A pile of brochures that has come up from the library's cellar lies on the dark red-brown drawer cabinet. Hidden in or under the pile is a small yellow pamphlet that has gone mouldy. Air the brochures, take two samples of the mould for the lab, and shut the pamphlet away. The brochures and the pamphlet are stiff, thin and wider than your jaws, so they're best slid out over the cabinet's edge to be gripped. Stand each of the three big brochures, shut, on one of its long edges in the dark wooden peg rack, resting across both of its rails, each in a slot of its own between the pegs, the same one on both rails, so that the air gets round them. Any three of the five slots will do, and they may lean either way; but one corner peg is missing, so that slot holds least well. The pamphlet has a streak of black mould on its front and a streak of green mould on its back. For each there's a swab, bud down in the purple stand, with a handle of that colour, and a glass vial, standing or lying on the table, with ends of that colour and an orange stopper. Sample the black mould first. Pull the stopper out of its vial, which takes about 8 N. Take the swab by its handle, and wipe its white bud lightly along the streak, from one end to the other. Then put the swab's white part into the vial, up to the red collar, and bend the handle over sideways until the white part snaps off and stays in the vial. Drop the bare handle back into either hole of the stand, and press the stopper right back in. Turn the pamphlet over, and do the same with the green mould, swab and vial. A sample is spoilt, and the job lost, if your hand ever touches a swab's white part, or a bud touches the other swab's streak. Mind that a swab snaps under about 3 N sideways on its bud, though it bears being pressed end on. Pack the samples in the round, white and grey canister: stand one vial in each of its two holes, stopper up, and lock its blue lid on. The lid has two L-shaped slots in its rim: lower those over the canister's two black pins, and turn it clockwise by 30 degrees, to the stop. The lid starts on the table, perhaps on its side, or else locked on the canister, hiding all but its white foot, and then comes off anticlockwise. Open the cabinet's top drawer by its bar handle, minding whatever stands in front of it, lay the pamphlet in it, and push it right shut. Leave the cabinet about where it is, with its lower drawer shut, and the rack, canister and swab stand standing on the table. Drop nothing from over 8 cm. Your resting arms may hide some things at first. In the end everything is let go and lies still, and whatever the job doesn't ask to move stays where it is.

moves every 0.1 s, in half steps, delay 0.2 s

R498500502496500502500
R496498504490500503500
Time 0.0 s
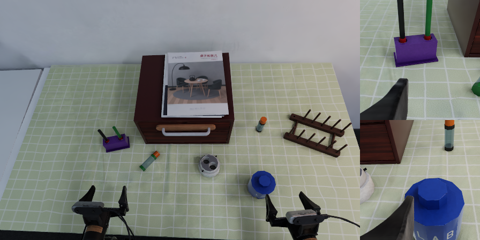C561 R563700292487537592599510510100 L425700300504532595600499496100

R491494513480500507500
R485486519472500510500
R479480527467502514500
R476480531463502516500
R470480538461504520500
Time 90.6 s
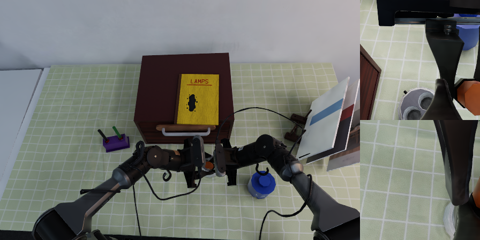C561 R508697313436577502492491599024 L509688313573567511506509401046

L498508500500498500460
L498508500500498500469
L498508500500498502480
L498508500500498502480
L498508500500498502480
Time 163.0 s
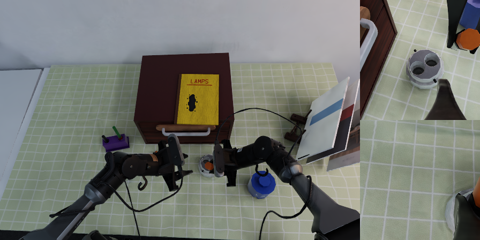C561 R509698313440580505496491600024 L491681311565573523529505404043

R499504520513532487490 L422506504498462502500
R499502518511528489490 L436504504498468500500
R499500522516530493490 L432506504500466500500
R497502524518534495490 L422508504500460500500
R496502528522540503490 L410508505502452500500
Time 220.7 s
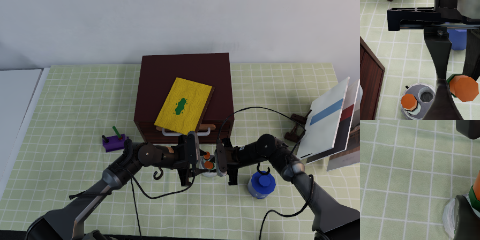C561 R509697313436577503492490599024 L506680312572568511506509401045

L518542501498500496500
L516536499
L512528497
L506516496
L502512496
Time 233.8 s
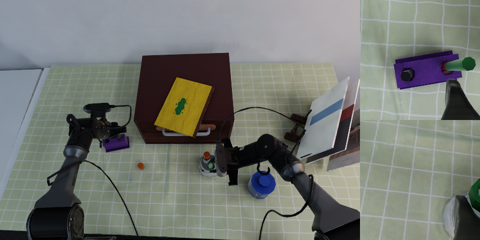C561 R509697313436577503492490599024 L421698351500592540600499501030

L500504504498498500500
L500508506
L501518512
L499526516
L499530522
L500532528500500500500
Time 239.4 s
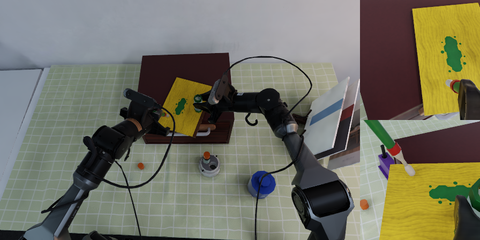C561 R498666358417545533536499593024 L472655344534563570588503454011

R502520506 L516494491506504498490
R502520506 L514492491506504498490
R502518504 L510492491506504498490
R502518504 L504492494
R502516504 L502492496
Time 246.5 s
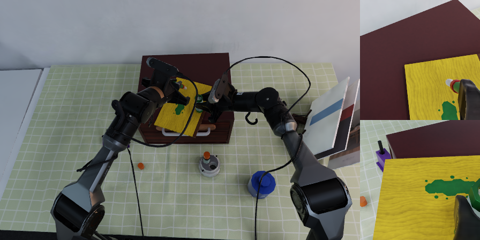C561 R499668359418547532537501593024 L486650365537559572587506450011

R507456444507486486490 L505508418492516506490
R505466442507486486490 L505508416494516504490
R505478438507486486490 L503510414494518504490
R506490436505484484490 L505512408494518504490
R503490448503488488490 L504508434494514504490
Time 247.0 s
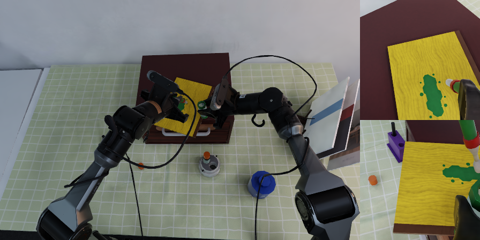C561 R502667351421556527529495596024 L486651351541562567581508442011

R503506446503488490490 L504510434494516504490
R505520442503486490490 L504514426494520504490
R505528440505486488490 L505516416494522504490
R505534440507484488490 L508514423494526506490
R507538440507484488490 L510512435494528506490
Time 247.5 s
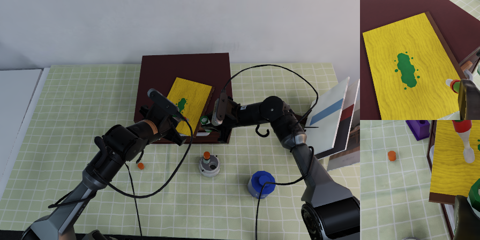C561 R504672339425564519520495598024 L487652336548564561573510433011

R507538444507486490490 L511514445494530508490
R507538444507484490490 L513516451494532508490
R507540444507484490490 L514516457494534508490
R505538446507482490490 L512516463494532506490
R505540446507482490490 L512516463494534506490
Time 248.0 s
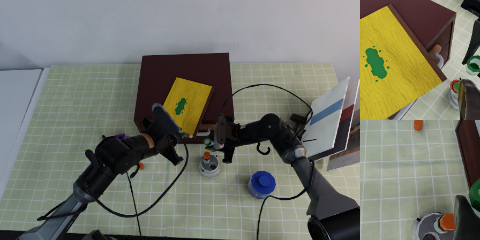C561 R507685327430571511509494599024 L490653324556566550558512419011

R507540446507482490490 L512516463494536504490
R506530456508484494490 L510514467494532502490
R502518468506488496490 L512516463494536500490
R499510476506490498490 L514516459496542500490
R497498486506494500490 L518520457496546498490
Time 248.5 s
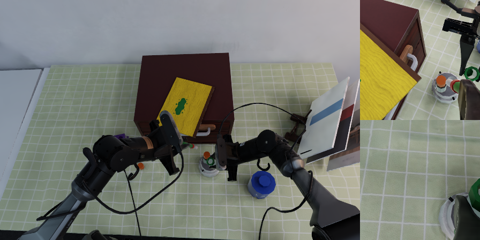C561 R509696316436576503496493600024 L492655317564568535537513408011

R496490492506496500490 L518520461496542496490
R496484498506498502490 L514518471496532496490
R494482498506498502490 L513522481494522498490
R494482498506498502490 L511526489492514498490
R494482500 L512528493492510498490
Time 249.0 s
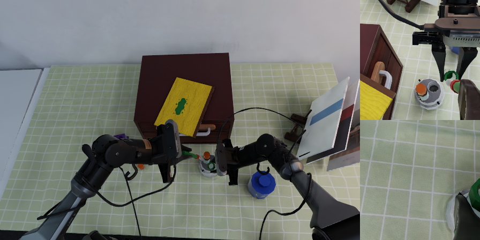C561 R510699314437578501493493599024 L495656310572566518512514402011

R494482500 L512528495492508498490
R494482500 L510520499494506498490
R494482500 L510518503494502500490
R494482500 L510520505494502500490
R496484500 L510520505494500500490
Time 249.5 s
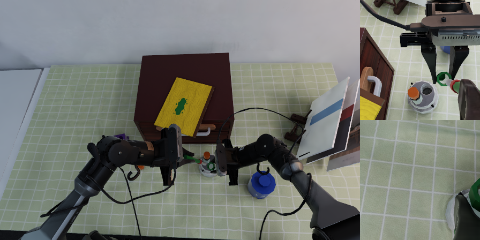C561 R510699313437578501493492599024 L496660308574566513506513401011

R496488502 L508516504494500500490
R498492502 L506512502494500498490
R498494502 L506510500494502498490
R498494502 L506510500494502500490
R498494502 L506508500494502498490
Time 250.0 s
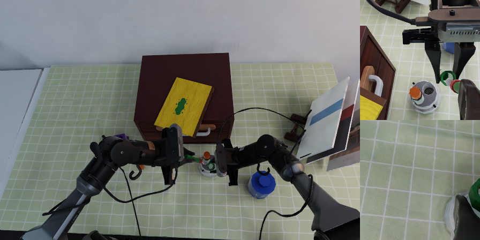C561 R509698313437578502492491599024 L497661309574566514506513401011

R498494502 L506508500494500498490
R498494502 L506508500494500500490
R498496502 L506506502494500500490
R498496502 L506506500494502500490
L504506500494500500490
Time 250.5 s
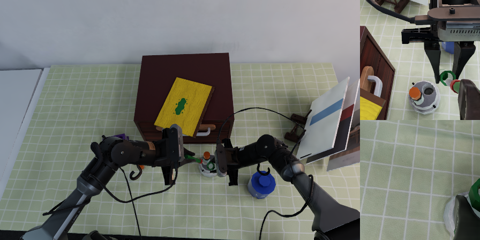C561 R509697313437577503492490599024 L497662309574566514506513401011

L504506500494500500490
L504506500494500500490
L504506500494502500490
L506506500494502500490
L504506500
L504504500
L504502500
L504502500
L504502500
L504502498
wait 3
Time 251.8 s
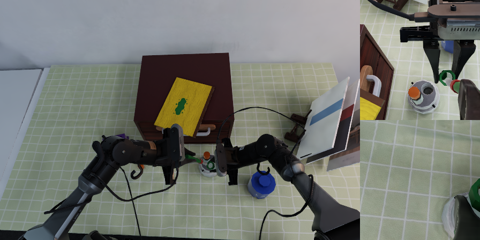C561 R509697313437577503492490599024 L497662310573567513506513401011

L504502498
L504502500
L506504500
L508506502
L510508501502498500490
L512508501
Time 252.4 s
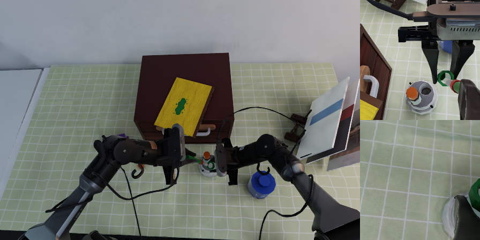C561 R509697313437577503492490599024 L498663309573567511505511401011

L510508503
L504512504
L500512504
L500512504
L500512504
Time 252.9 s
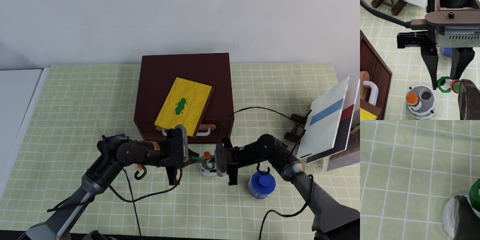C561 R509697313437577503492490599024 L500663309574566512506512401011

L500512504
L500514504
L502516504
L502516504
L502516504
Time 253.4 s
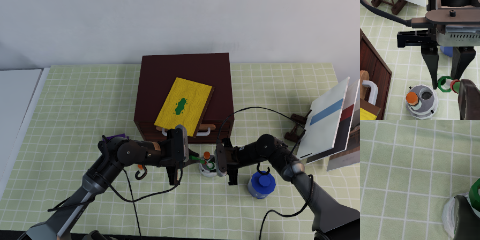C561 R509697313437577503492490599024 L500664309574566512506512401011

L502516504
L504516504
L504516504
L504516504
L504516504
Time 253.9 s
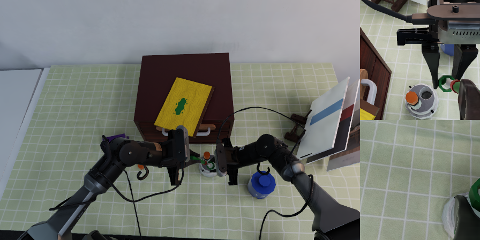C561 R509697313437577503492490599024 L500665310574566512506511401011

L504516504
L504514502
L504512502
L504510500
L504508500
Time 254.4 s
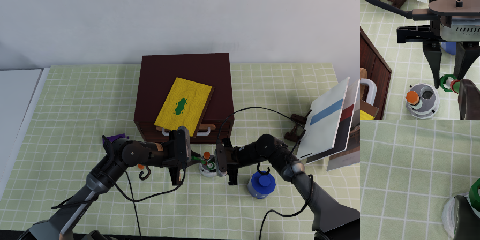C561 R509697313437577503492490599024 L501667310573567513506512401011

L502508500
L502508502
L502508502
L502506502
L502506502
L502506502
L500506500
L500506500
L502504500
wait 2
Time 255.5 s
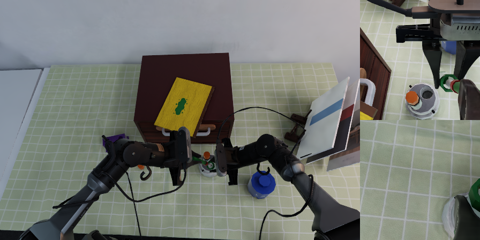C561 R509697313437577503492490599024 L501668310573567513506512401011

L502506502
L502508502
L504514502
L508520502
L510524503
L510526505
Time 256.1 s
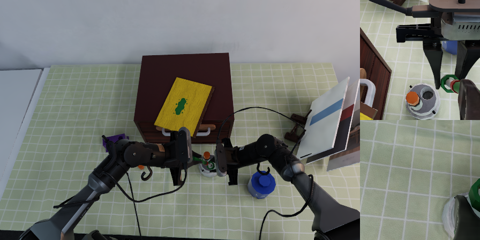C561 R509697313437577503492490599024 L501669310573567513506512401011

L510526505
L510526503
L510522501
L508520502
L506514502
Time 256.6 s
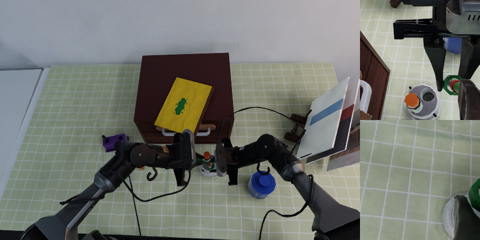C561 R509697313437577503492490599024 L503674311573567513506512401011

L504510502
L502506500
L500504498502500500490
L500504496506498500490
L502504494510494501490
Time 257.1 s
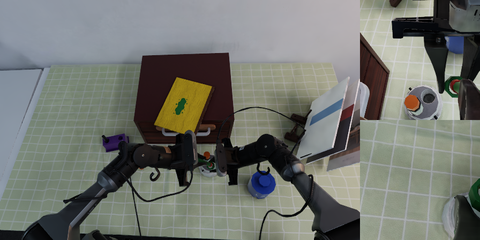C561 R509697313437577503492490599024 L504676312573567513506512401011

L501502490518492501490
L499498488524490503490
L499498488526488503490
L499500488526486503490
L499498490526486503490
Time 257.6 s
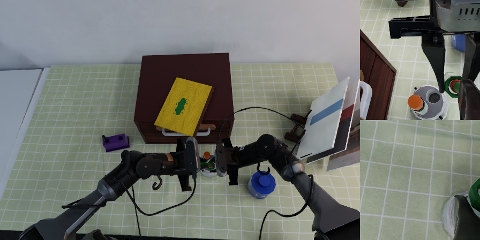C561 R509697313437578503492490599024 L505677310572566522510522403011

L499496490526486503490
L499496490528486502490
L499498490528488502490
L499498490528488502490
L499500490530488502490
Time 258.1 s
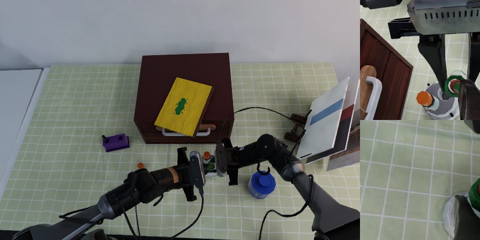C561 R509697313437578503492490599024 L506678307567563539518538409010

L500500492528488502490
L500502492528488502490
L498502494528486502490
L500502496528486502490
L502504496528486502490
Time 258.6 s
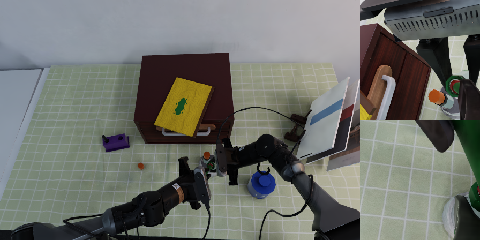C561 R509697313437577503492490599024 L507679305561556556523555420011

L502504498528486502490
L500504498526486503490
L500504498524488503490
L500498496520492501490
L498494496514494501490
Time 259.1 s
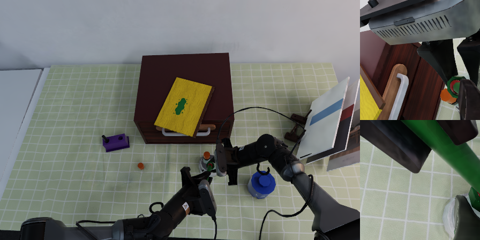C561 R509697313436577503492490599024 L508680303555546570527569433011

L490482493508494500490
L481472489504496500490
L462470502496490500490
L443470515490484499490
L428480536486476495490
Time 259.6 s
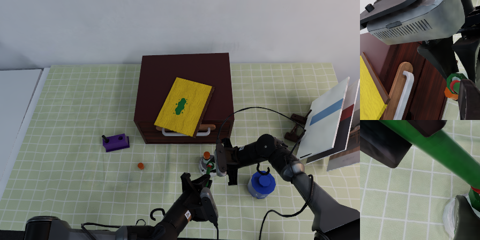C561 R509697313436577503492490599024 L507680300552543574528573437011

L421492550482472495490
L425498550484472495490
L427506548482472495490
L425508548482472495490
L432508544484476495490
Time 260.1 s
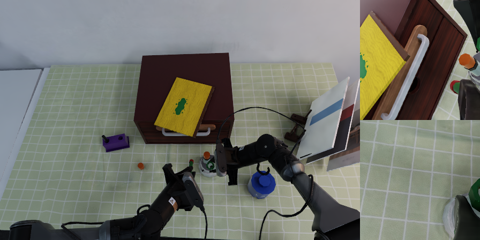C561 R509697313436577503492490599024 L494678307541552575540564434011

L432508544486474493490
L430510546484472493490
L440508539486476493490
L438508539487474491490
L434504542487472489490
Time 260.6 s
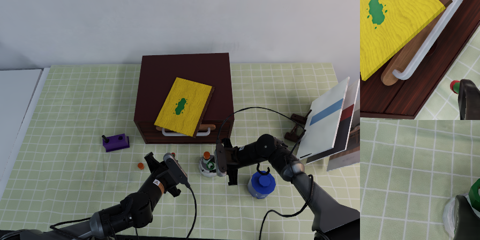C561 R509697313436577503492490599024 L479682317527561574555554436011

L444502535489476491490
L440502537489474489490
L436502544489470487490
L448498539493474488490
L446498541493474486490
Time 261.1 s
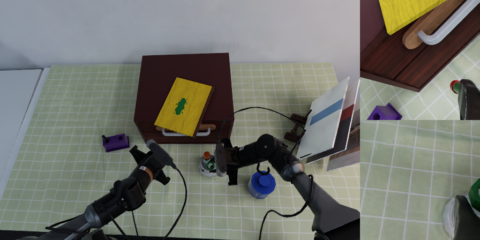C561 R509697313436577503492490599024 L467686324516568571570543443011

L440504545491472486490
L450504541493476488490
L448506541493474488490
L443506547493472486490
L448504543493476486490
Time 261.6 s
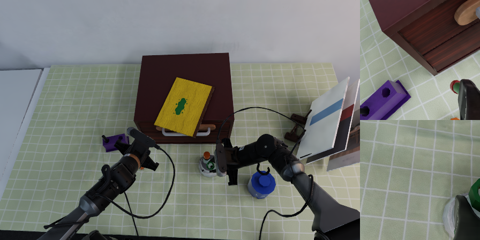C561 R509697313436577503492490599024 L454688332508573568584532456011

L444504543495476486490
L439506547495472484490
L444504545497474486490
L443504547499474484490
L437506550499474484490
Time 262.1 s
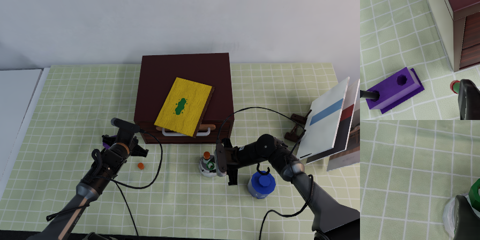C561 R509697313436577503492490599024 L442691340502577564594521472011

L439504547499476484490
L444502543501478486490
L454500539503482488490
L460500534503486490490
L466498530504488494490
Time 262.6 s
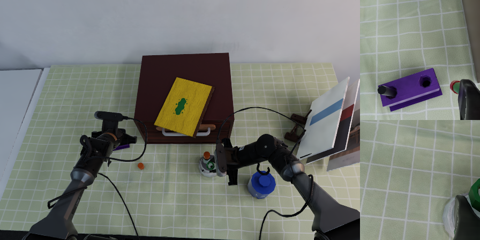C561 R509697313436577503492490599024 L430694348499579562599509490011

L471496526504490494490
L477496519504492496490
L479494517504494498490
L479494517504494498490
L479494517504494498490
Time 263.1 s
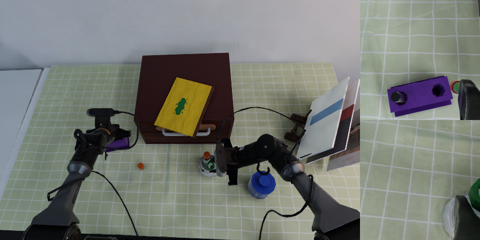C561 R509697313436577503492490599024 L425695352499579561600504498011

L479494517504494498490
L483494515504496498490
L487492513
L491490511
L492490508
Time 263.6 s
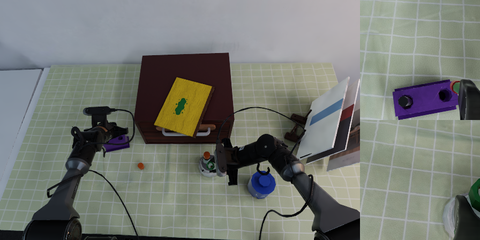C561 R509697313436577503492490599024 L422696354498579561600501501011

L492490506
L492490506
L494490506
L494490506
L494492506
L494492506
L494492506
L494490506
L494490506
L494492504
L494494504
L494494504
L494494504
L494494504
L494494504
L494494504
L494494504
L494496502
L496498502
hold
